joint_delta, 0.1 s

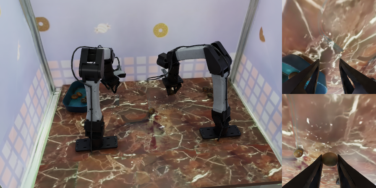R joints 37 105 78 -64 0 26, 265 -112 82, -2 0 -100, 18 -98 0, 36. L joints -12 105 78 -61 4 40, 334 224 82, 2 -8 -100, -79 -61 3, 51. Camera -772 191 944, 77 -10 -63, -12 -99 0

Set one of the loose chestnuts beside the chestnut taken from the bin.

R571509521492503511495 L581484501490517645501
